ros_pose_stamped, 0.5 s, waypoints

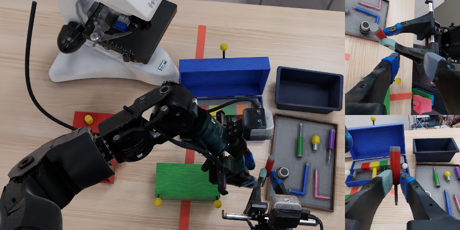R 219 -145 139, 98 2 -20, 1 -100 -6, 11. L 202 -105 196, -28 -69 -66, -91 -3 42, 29. Camera 37 13 890, 35 3 -94, 9 -100 0
right_pose: {position: {x: 0.2189, y: -0.1447, z: 0.1391}, orientation: {x: -0.776, y: 0.014, z: -0.630, w: 0.026}}
right_gripper: {position: 0.0111}
left_pose: {position: {x: 0.2019, y: -0.1046, z: 0.1958}, orientation: {x: 0.708, y: -0.574, z: 0.119, w: 0.394}}
left_gripper: {position: 0.0294}

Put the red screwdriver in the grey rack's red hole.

right_pose: {position: {x: 0.1933, y: -0.1339, z: 0.1471}, orientation: {x: -0.749, y: 0.017, z: -0.662, w: 0.028}}
right_gripper: {position: 0.0000}
left_gripper: {position: 0.0284}
